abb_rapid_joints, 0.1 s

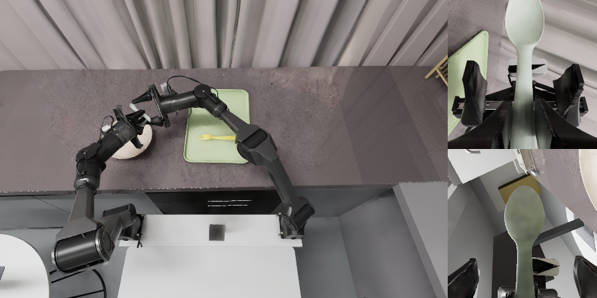R joints 42 137 -129 86 62 19, 325 237 178, -22 97 -11, -33 -18 -93, 79. L joints 19 53 -31 -94 44 -4, 298 220 192, 86 -46 -21, 32 19 93, 18. Camera -187 -39 829, 49 -1 -87, -1 -100 1
T_ROB_R: MoveAbsJ [41.9,137.3,-129.3,85.7,62.4,19.5], vmax, fine, tool0;
T_ROB_R: g_MoveTo 79.1;
T_ROB_L: MoveAbsJ [18.7,52.9,-30.6,-93.5,44.4,-4.3], vmax, fine, tool0;
T_ROB_L: g_MoveTo 18.2;

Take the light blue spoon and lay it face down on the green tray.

T_ROB_R: MoveAbsJ [41.8,138.1,-130.6,85.2,62.4,19.9], vmax, fine, tool0;
T_ROB_R: g_MoveTo 41.7;
T_ROB_L: g_MoveTo 5.8;
